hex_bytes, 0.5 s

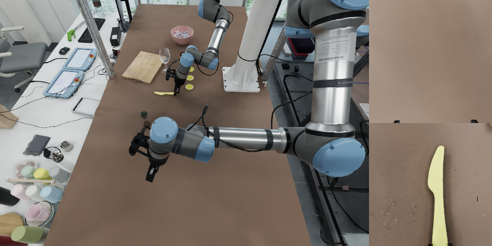R -65 994 936, -27 96 2, 6 0 100, 21. L -120 753 286, -21 98 0, 29 6 95, 88. Camera 1015, 0 83 56, 100 0 0

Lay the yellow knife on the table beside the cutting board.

8087FB7F6800800800FF4800800800800800800000
